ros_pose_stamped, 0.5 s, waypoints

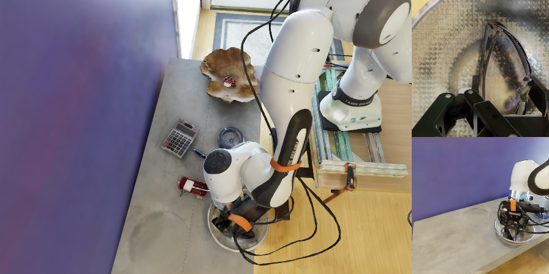R 383 440 35, -23 24 -94, 74 68 0, 60. Camera 470 595 937, 3 -46 -89, -100 -7 0
pose: {position: {x: 0.3827, y: 0.4403, z: 0.0352}, orientation: {x: -0.396, y: -0.903, z: -0.066, w: 0.155}}
gripper: {position: 0.0604}

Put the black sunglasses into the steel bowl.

pose: {position: {x: 0.3828, y: 0.4390, z: 0.0332}, orientation: {x: -0.402, y: -0.901, z: -0.065, w: 0.147}}
gripper: {position: 0.0195}
